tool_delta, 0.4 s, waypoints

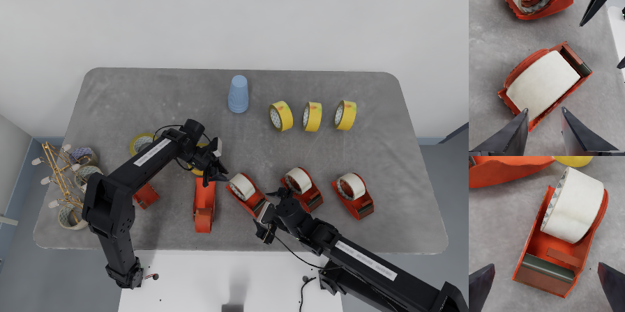R 100 819 200, -50 71 49, 46 -26 85, 86. L -20 801 301, 72 65 -23, 0 -33 -94, 26. Camera 907, 1 91 42, 100 -1 0

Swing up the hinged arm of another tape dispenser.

R482500494497503525501 L505496499502503503501
